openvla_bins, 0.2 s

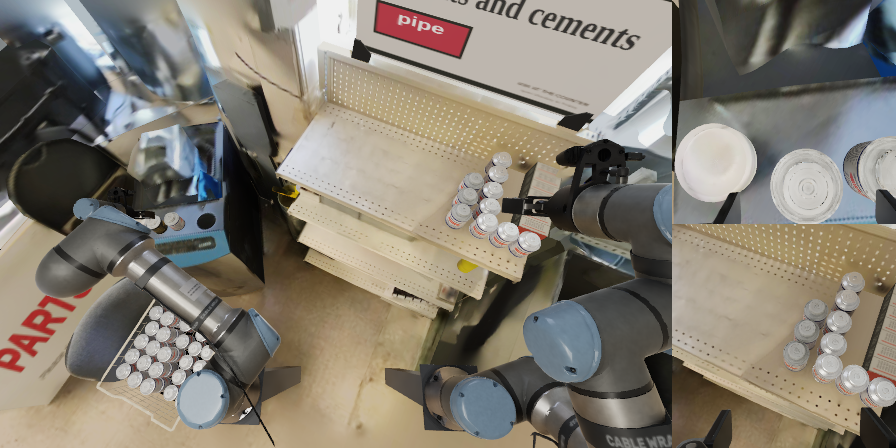R 379 -38 609, 2 -11 99, 100 3 -1, 87. L -829 -28 1327, 0 7 100, 100 -7 0, 88. Camera 979, -2 -40 -91

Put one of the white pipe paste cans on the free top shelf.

129 118 138 125 130 137 254 128 128 128 128 128 128 255
